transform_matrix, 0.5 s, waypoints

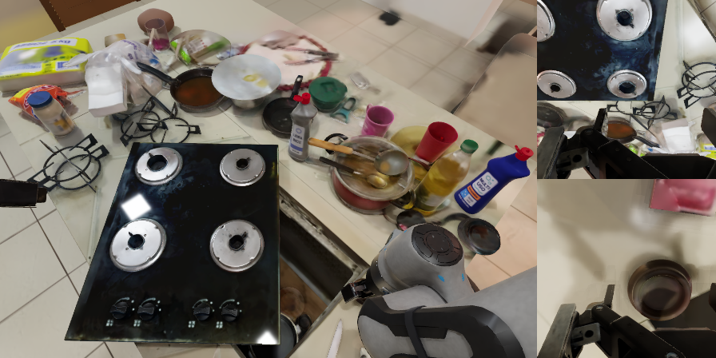R 309 -238 17, 0 0 -100, -26 96 0, 88. L 346 375 394, 46 -2 -89, 0 100 -2, 88. Camera 150 0 764, 54 2 -84, 4 -100 0
right matrix: -0.965 -0.263 0.003 0.309 -0.263 0.965 0.002 -0.238 -0.003 0.001 -1.000 0.017; gripper: 0.088
left matrix: -0.886 0.000 0.463 0.346 -0.010 1.000 -0.019 0.375 -0.463 -0.022 -0.886 0.394; gripper: 0.088

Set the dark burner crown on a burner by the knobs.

right matrix: -0.962 -0.273 0.000 0.315 -0.273 0.962 -0.004 -0.237 0.001 -0.004 -1.000 0.008; gripper: 0.054
